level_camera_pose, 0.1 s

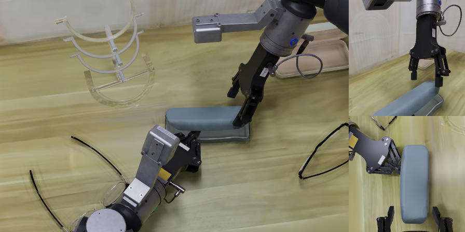R 114 771 350, -33 86 -39, -3 40 92, 70. L 37 805 306, 53 35 77, 83 0 -56, 0. Camera 850, 0 92 39, 100 0 0
R529693338467586461497540592070 L509701326553535577583500444000

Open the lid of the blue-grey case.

R535682340466588468497533594070 L509699328552541575582500443000
